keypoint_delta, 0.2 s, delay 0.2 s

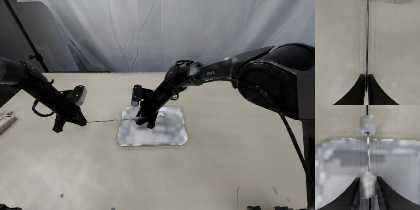R -72 414 343, -60 80 -7, -9 1 100, 19. L -282 407 327, 34 94 2, 9 -1 -100, 1. Camera 459, 0 70 71, 100 1 0

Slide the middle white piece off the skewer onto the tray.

R575493508496499507498498495 L500500500500500504500500495
